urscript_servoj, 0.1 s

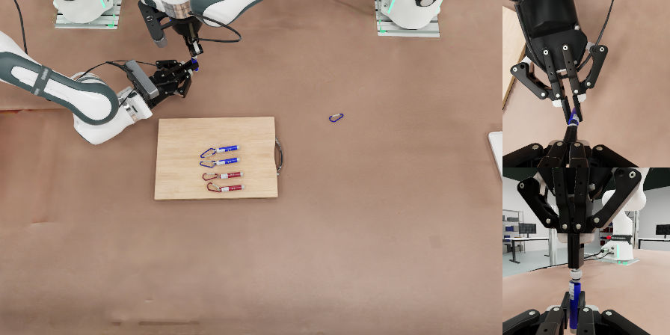R joints -38 65 53 -129 32 121 -144, 256 -145 88, -63 77 0, 77 63 -1, 13. L joints -39 43 -40 -85 29 116 -21, 249 -136 140, -1 1 -100, -92 -40 0, 2. Camera 872 23 1030, -32 0 -95, -1 100 0
servoj([-0.6580, 1.1376, 0.9192, -2.2566, 0.5555, 2.1197, -2.5100]) # right
rq_move(218) # right
servoj([-0.6817, 0.7589, -0.7051, -1.4795, 0.5147, 2.0159, -0.3580]) # left
rq_move(249) # left

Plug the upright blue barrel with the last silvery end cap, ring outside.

rq_move(255) # right
servoj([-0.6912, 0.7761, -0.6974, -1.4641, 0.5218, 2.0187, -0.3606]) # left
rq_move(255) # left
